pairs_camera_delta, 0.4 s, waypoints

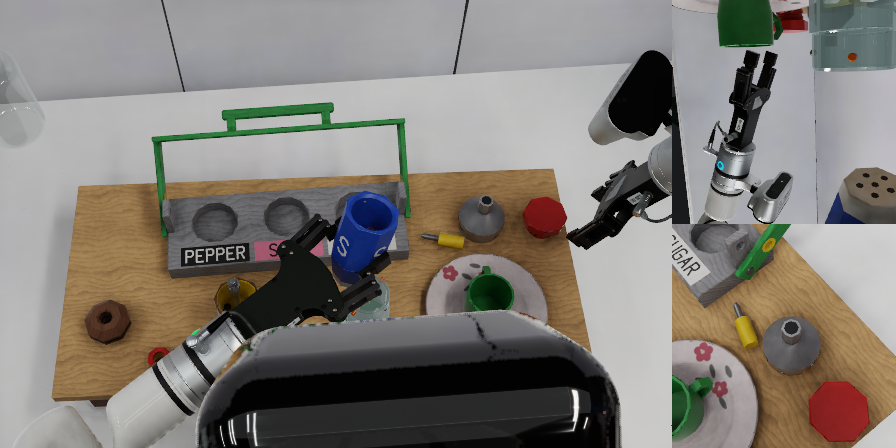R 286 -10 929, -28 31 91, 55 -73 41, 60. L 21 21 786, 79 -60 12, -59 -69 41, 48. Camera 971, 0 -50 -87

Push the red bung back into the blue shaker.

R: position x=-21 y=-5 z=+14 rotation rx=-0.1 ry=-0.3 rz=+0.1 grip=+1 | L: position x=+0 y=+0 z=+0 grip=-44
